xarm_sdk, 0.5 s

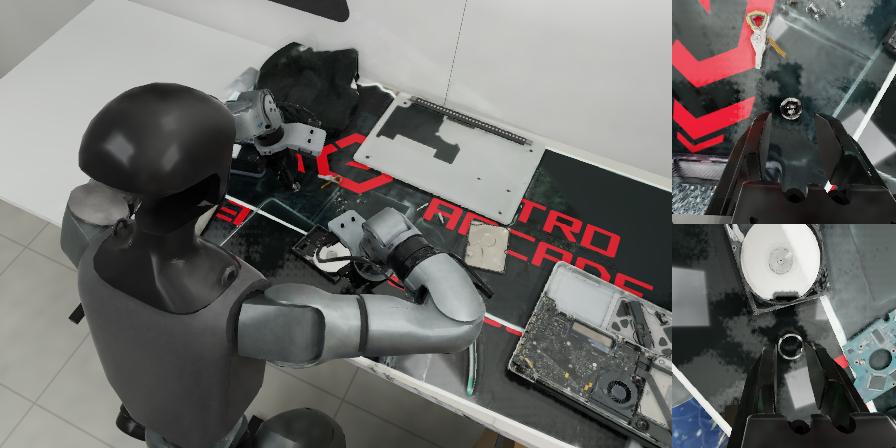R 231 -124 25, 12 25 -96, 88 -47 -1, 23. L 358 84 32, 8 -28 -96, -96 -30 0, 36. Camera -205 -305 864, 50 26 -82, 47 -88 0
right.set_servo_cartesian([231.4, -123.6, 24.8, -179.6, -16.0, 61.9])
right.set_gripper_position(234)
left.set_servo_cartesian([357.8, 83.8, 32.4, 179.7, -16.7, -72.7])
left.set_gripper_position(375)

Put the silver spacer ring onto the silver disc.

right.set_servo_cartesian([242.6, -94.3, 35.2, -180.0, -16.7, 62.1])
right.set_gripper_position(120)
left.set_servo_cartesian([357.5, 83.8, 32.3, 179.6, -16.7, -72.7])
left.set_gripper_position(363)
